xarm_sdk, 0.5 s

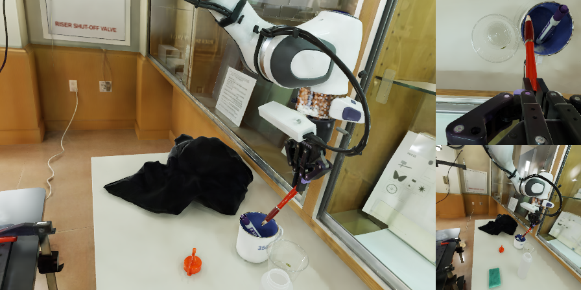R 717 -55 223, 3 0 -100, 3 100 0, 10. Camera 284 -464 545, 43 81 -41, 90 -42 12
arm.set_servo_cartesian([717.3, -55.2, 223.1, -179.9, 1.8, 178.0])
arm.set_gripper_position(101)

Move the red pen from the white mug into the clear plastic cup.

arm.set_servo_cartesian([709.8, -150.3, 209.3, -179.9, 0.9, 123.7])
arm.set_gripper_position(0)
